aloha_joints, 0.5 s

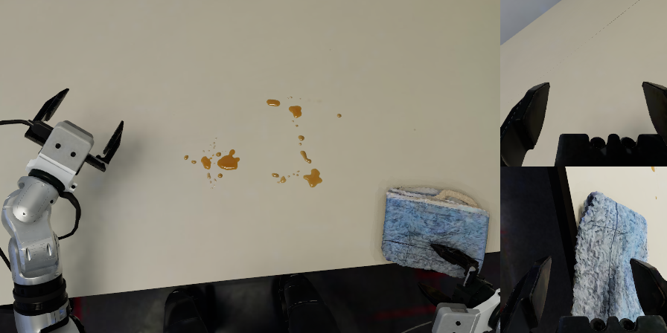R joints 25 -48 -25 21 2 -61 56, 170 -279 26, 62 55 -56, 74 -18 65, 70. L joints -33 48 9 0 -14 30 -42, 408 223 179, 89 -39 -25, -46 -80 -39, 83. Camera 96 14 905, 28 -2 -96, -6 -100 0
[-0.569, 0.841, 0.163, -0.004, -0.243, 0.525, -0.727, 1.00, 0.438, -0.842, -0.436, 0.367, 0.027, -1.065, 0.975, 0.84]

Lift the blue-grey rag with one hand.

[-0.569, 0.841, 0.163, -0.004, -0.243, 0.525, -0.727, 1.00, 0.257, -0.880, -0.373, 0.607, 0.034, -1.155, 1.019, 0.91]
